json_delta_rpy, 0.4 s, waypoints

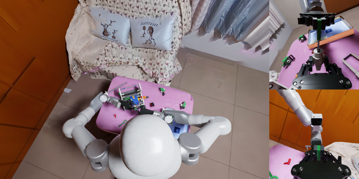R 292 20 254, 32 93 16, 84 -36 41, 7. L 333 35 180, -30 -94 -15, -84 34 -42, 28. Camera 46 33 1262, 37 -1 -93, -7 -100 -2

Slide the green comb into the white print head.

{"right": {"position": {"x": 5.1, "y": -0.1, "z": -12.4}, "rotation": {"roll": -0.2, "pitch": 0.2, "yaw": -0.1}, "grip": 0.00}, "left": {"position": {"x": -0.2, "y": -0.2, "z": 0.4}, "rotation": {"roll": 0.0, "pitch": -0.1, "yaw": 0.0}, "grip": 0.00}}
